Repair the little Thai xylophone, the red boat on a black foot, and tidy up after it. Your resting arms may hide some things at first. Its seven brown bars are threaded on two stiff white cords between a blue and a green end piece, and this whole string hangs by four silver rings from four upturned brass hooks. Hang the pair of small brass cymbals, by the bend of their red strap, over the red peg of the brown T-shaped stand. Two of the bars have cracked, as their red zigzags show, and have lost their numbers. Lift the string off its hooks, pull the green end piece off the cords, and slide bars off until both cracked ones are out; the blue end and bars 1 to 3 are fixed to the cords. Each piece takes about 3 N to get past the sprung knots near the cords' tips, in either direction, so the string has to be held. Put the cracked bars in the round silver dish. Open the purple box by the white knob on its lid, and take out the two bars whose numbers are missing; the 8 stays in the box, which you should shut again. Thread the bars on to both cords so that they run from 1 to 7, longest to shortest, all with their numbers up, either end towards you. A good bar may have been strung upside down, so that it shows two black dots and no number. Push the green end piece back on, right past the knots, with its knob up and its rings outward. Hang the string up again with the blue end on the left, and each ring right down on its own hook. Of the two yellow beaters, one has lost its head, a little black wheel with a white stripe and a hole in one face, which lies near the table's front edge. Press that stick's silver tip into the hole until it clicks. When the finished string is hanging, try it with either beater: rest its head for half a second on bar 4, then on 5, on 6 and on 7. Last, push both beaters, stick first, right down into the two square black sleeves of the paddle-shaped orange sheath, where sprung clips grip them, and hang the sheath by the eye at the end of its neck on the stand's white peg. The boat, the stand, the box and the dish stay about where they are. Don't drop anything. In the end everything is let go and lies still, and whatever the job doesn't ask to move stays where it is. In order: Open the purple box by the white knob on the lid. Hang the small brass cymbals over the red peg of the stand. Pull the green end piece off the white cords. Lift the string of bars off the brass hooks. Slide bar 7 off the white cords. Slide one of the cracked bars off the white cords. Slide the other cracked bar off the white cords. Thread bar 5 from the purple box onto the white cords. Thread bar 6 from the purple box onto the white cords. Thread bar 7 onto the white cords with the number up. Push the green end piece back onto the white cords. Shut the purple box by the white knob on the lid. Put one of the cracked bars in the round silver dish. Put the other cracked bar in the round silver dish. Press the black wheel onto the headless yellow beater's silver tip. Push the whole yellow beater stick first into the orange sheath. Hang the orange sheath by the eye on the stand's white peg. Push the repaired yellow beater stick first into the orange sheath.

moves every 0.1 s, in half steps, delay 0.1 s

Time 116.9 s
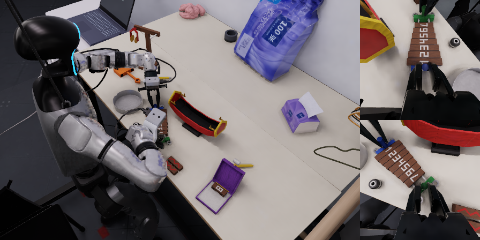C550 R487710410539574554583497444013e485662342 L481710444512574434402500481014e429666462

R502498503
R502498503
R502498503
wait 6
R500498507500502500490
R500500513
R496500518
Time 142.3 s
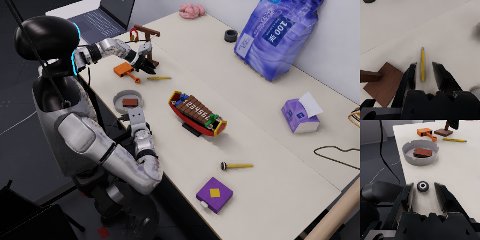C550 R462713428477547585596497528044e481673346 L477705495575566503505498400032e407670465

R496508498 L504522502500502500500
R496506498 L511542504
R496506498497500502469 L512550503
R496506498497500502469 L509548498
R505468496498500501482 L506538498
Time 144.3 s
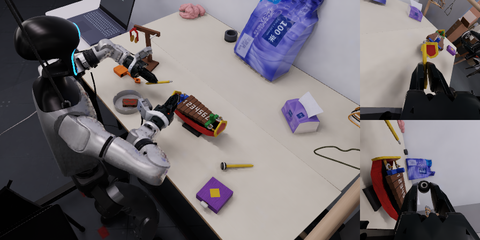C550 R502673422552486584500401484024e487659344 L482690457580537453476448418008e406676460

R528478491520510407490 L517460350438528477492
R517484492515508426490 L522468350438528477492
R506488495509504458490 L527478377448524481492
R505490496504502479490 L530484407462518486492
R503492498503502490490 L517494450480510493492
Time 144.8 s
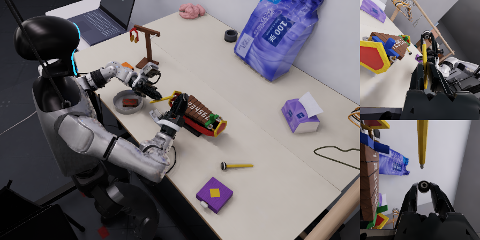C550 R506671421540451577450418474024e486666350 L489683427573498431453426452008e412687449

R502494499501500494490 L505500474490506497492
R502492499 L498500487
R502492499 L499500488
R500492500 L499500488
R500494500 L499500488
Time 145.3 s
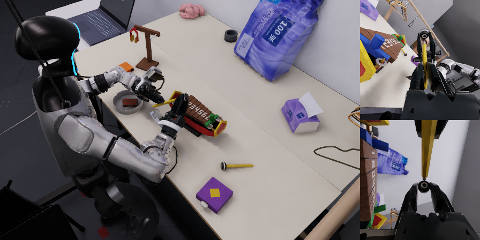C550 R506671421539450577448419474024e486666350 L490682423571492430450424458008e414689446

L498498491
L498498494
L498498497
hold
hold
hold
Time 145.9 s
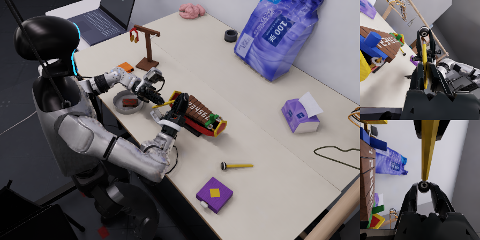C550 R506670421539450577447419474024e486666350 L490682422570492429450424459008e414689446

hold
hold
L511492502
L522484503
L519490506
L509498506
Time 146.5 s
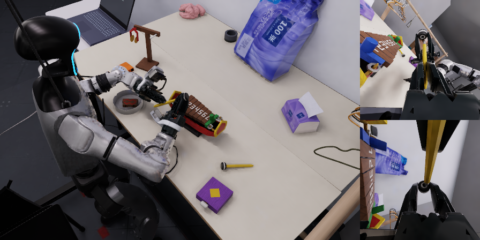C550 R506670421539450577447419474024e486666350 L492680422570491429449424459008e416688446

L504502505
L504500505
L504500505
L504500505
L502498503
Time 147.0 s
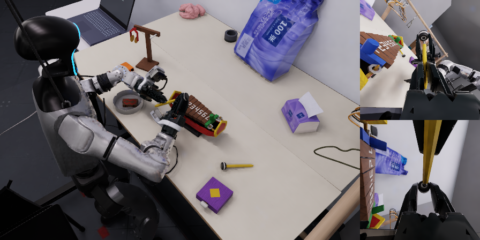C550 R506670421539450577447419474024e486666350 L493680422570491429449424460008e417688446

hold
hold
hold
hold
L504496502
L507494502
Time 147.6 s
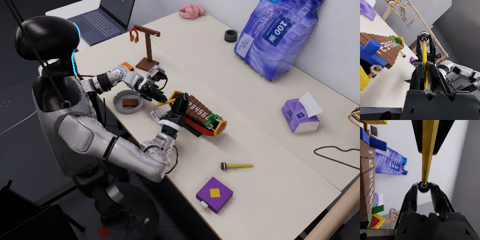C550 R506670421539450577447419474024e486666350 L493680422570491429450424459008e417688446

L507498502
L504502502
hold
hold
L504500499
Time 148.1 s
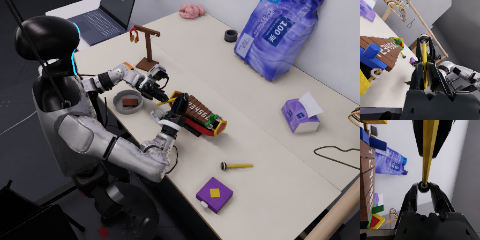C550 R506670421539450577447419474024e486666350 L494679423570491429449424459008e418687447

L506498498
L510496497
L513494498
L513492498
L514494499
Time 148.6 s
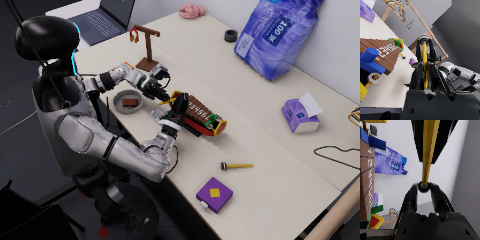C550 R507670421539449577447420474024e486666350 L496678422570492429449424459008e420687447

R498504501 L514494499
L512494499
L507498500
R497502502 L506498501
R497502502 L506496501
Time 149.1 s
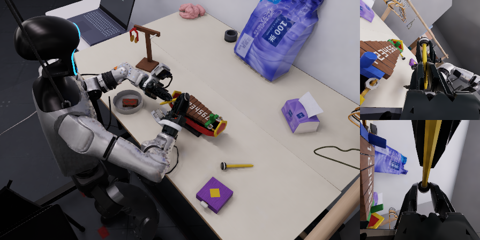C550 R507670421539450577446420475024e486666350 L497678422570492429450423460008e422686447

R497502502 L506496501
R497500502 L504496502
R497500502 L504496502
R496500501 L503496500
R496500501 L503496500
R496500501 L503496500
R496500501 L501496502
R496500501 L501496502
R496500501 L501496502
R496500501 L501496502
R497500502
R497500502
R496500501500498500521
R496500501500498500521
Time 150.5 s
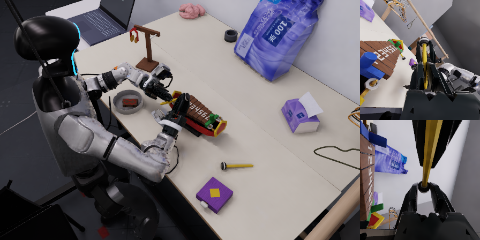C550 R507670421539450577447419474027e486666350 L498678422570492429450424459008e422686447

R502500499500502500513 L496502498
R511500494499506498500 L494508495
R511500494499506498500 L495506496
R509498496 L497506500
R508500497 L497504500
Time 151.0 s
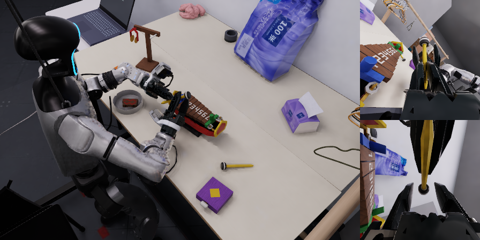C550 R506670421538449577447419473044e486666350 L498677422570491429449424459008e423686447

R493514478 L498504501
R480528457 L498504501
R488500424503502500500
R500462407507502502500
R526458412525526524500 L506484505526506505492
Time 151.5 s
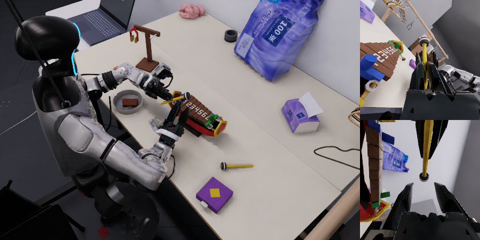C550 R506672411541450576446419476044e484667344 L498677422570491429450424459008e423685448

R541474431545546546500 L511466512552514509492
R553494445556560558500 L515468516576522515492
R560498447557562559500 L515488516587526522492
R557510452560558563500e455586537 L519518526595524526492
R557516452558556564500e451580552 L519532531598522526492
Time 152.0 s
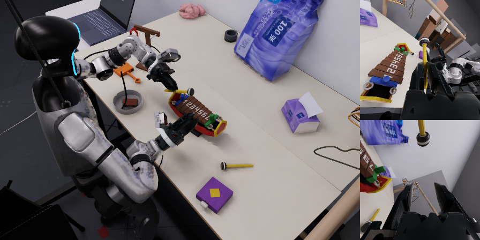C550 R516670397582455536468413464044e477674341 L501669425559532426445448434008e434668457

R555522453562550566500 L521548537599522525492
R553526455562546566500 L521556542601520524492
R549540458566538568500 L520560543584514519492
R547548462567532569500 L515556539566510515492
R546558465572524569500 L510532530538504507492
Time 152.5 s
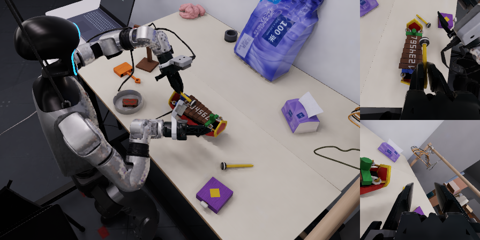C550 R527677388599500490493429430044e469687355 L505677430537582457435490424008e446645455

R543568470573520567500 L508508521518500501492
R539586475578514567500 L510494513506498498492
R534600482581508564500 L510490510504496495492
R524594489567504549500 L510488507504496495492
R516578501554500532500 L509488508502496496492
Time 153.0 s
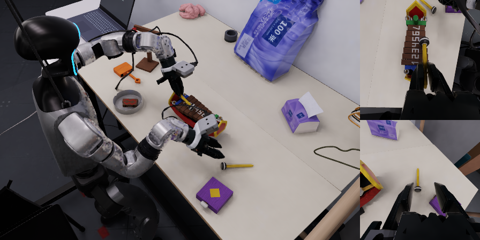C550 R537696380582556491504478402044e469687364 L505681432533588466434496425008e448643453

R510540510531498514500 L508492507
R504514512514496505500 L505494504
R500496517504494499500 L503496500
R500490517502494496500 L502496499
R500490517499494496500
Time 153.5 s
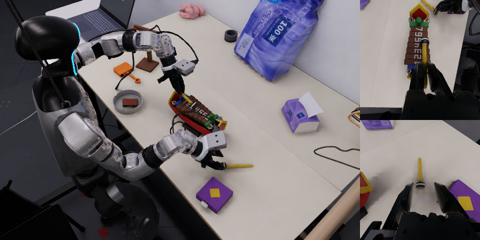C550 R538705378575566500503497400044e469688363 L506679433535588467435498424008e448643453

R500490517499494496500
R501492514500494497500
R502492509
R502494506
hold
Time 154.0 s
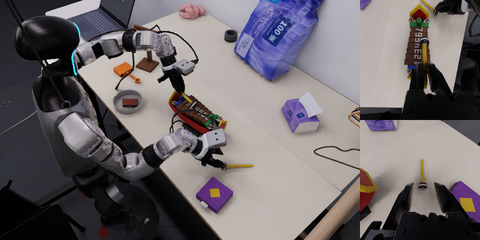C550 R538704380576565502505497400044e469687363 L506679432535588467435498424008e448643453

hold
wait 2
L503514500
L504526502
L502530503
L501524504
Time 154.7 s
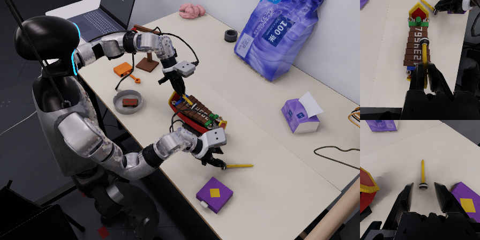C550 R539703380576565502506497400044e469687363 L506681432535588467434498425008e448644452

L500518503
L500516500
L500516500
L499516498
L499512498
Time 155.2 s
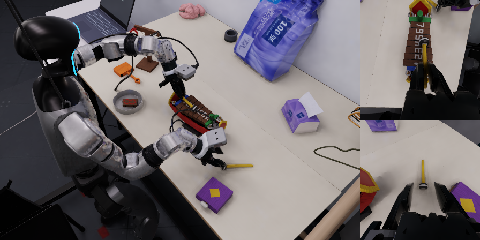C550 R539703380576565502506497400044e469687363 L507685433535588467435498424008e448646453

L497510500
L497510500
L497512500
L496512501
L496512501
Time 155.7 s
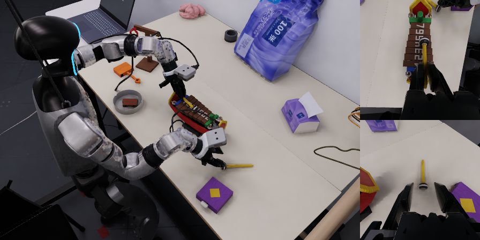C550 R539703380576565502506497400044e469687363 L507685433536587467435498424008e448646453

L496510501
L496510501
L496510501
L496508501
L496506501
L497506500
L497506500
L497506500
L497504500
L497504500
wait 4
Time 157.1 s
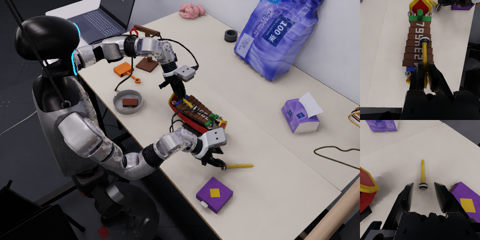C550 R539703380576565502506497400044e469687363 L507686433536587467435498424008e448647453

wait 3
L500484500
L500470500
L515472486
L535474473
L530484483
L518490504502498493492
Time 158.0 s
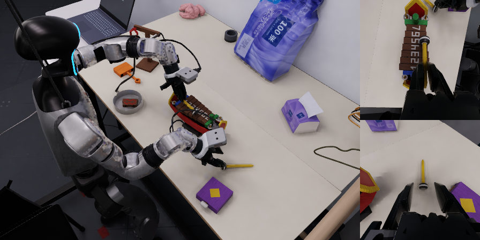C550 R539703380576565502506497400044e469687363 L508685429532589467434495425008e450645450

L510496510502500493492
L509498506502500493492
L509500506502500493492
L508504504
L506502505
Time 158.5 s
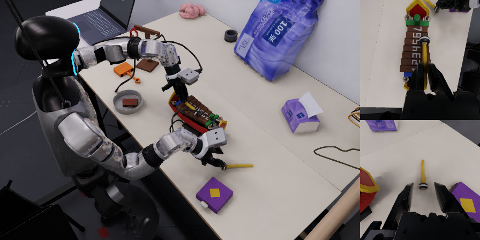C550 R539703380576565502506497400044e469687363 L509686429533588467434497425008e451646449

L506500505
L505498504
L505500504
L505498504
L505498504
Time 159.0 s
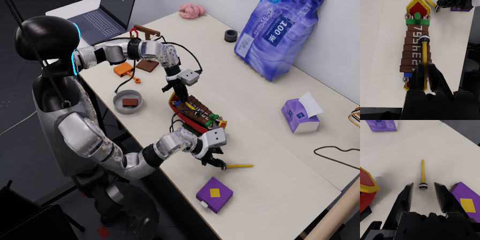C550 R539703380576565502506497400044e469687363 L509687429534588467434497425008e450647449

L505496504
L505496504
L505496504
L505496504
L504496502
L504496502
L503496500
L503496500
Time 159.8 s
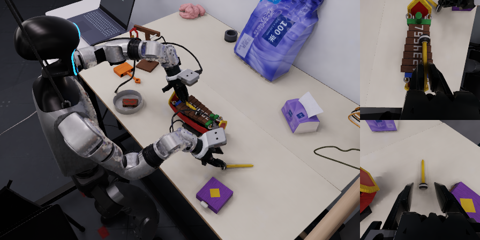C550 R539703380576565502506497400044e469687363 L509687430535588468435498424008e450647449

L502496499
L502496499
L502496499
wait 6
L500484500
L498472501
L512478489
L525490474
L520506483
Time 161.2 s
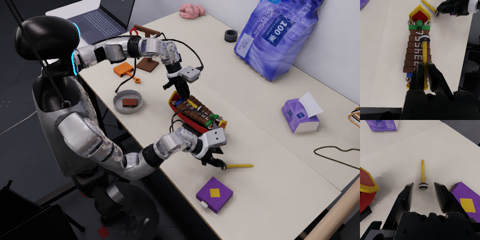C550 R539703380576565502506497400044e469687363 L511683428535588467434498425008e451645448

L506514505
L500518513
L499522508
L498520504
L498518501
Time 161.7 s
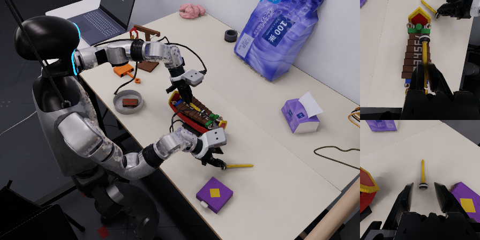C550 R539703380576565502506497400044e469687363 L513686427535588467435498424008e453645445

L498510501
L498506501
L498504501
L500506503
L500506503
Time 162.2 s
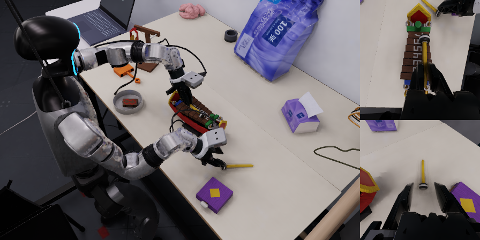C550 R539703380576565502506497400044e469687363 L513687427535588468434498424008e453646445

L500506503
L500504503
L500504503
L500504503
L498504501
hold
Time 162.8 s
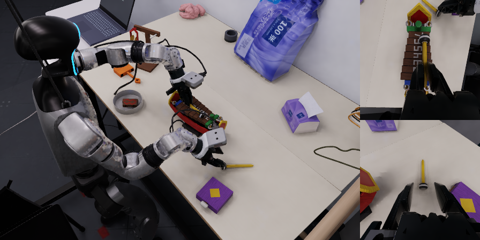C550 R539703380576565502506497400044e469687363 L513688427535588468434499425008e453646445

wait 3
L498486501
L498472501
L513474488
L529478473
L526494481
L513502500
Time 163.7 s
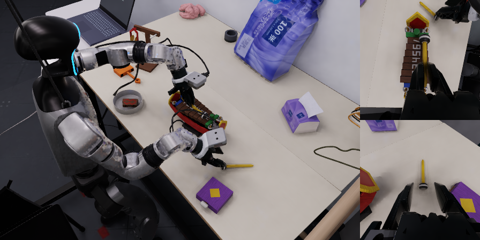C550 R539703380576565502506497400044e469687363 L515685423534588467434497425008e455644441

L504506505
L503508500
L503506498
L503504498
hold
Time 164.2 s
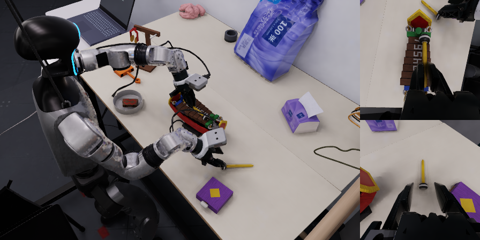C550 R538703380576565502506497400044e469687363 L515688424535588468435498424008e455645440

hold
hold
L500504500
L500504500
hold
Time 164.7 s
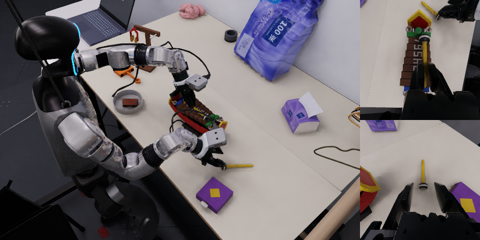C550 R539703380576565502506497400044e469687363 L516688424535588468435499424008e455646440

hold
hold
L499488498
L499474498
L490450493499504498492
L485430484497510492492
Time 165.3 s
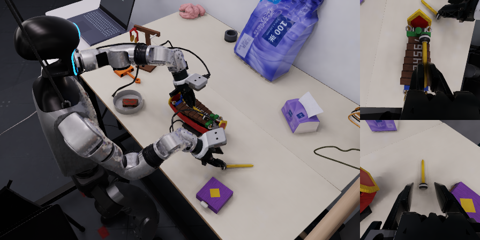C550 R539703380576565502506497400044e469687363 L515687425534588468435498424008e454646441

L449462453489528486492
L419506423483544480492
L407542410481550474492
L414548407481548472492
L428562421482542473492
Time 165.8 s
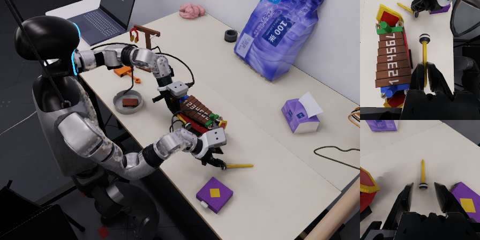C550 R539703380576565502506497400044e469687363 L500692415531583455421497439008e446656452

L440574430484538472492
L461578452490528477492
L479574466493522480492
L498546481496512485492
L506526491497506490492
